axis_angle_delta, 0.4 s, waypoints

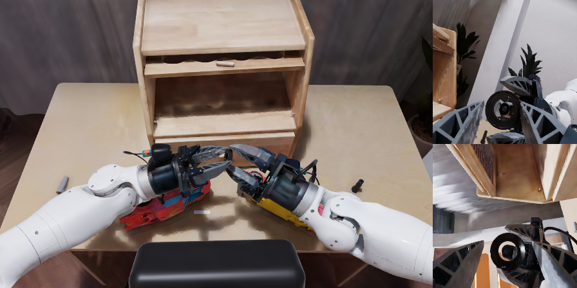R 380 -44 259, 53 83 17, -9 26 -96, 55. L 382 -28 258, 15 -95 27, -95 -7 30, 37. Camera -4 2 853, 58 -2 -81, -2 -100 1

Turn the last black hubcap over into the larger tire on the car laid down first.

right position: 0.1 -2.0 -0.5; rotation: -0.88 -0.39 0.27 0.3; gripper: 5.6
left position: 0.0 1.8 0.2; rotation: 0.95 0.25 0.19 1.1; gripper: 0.0
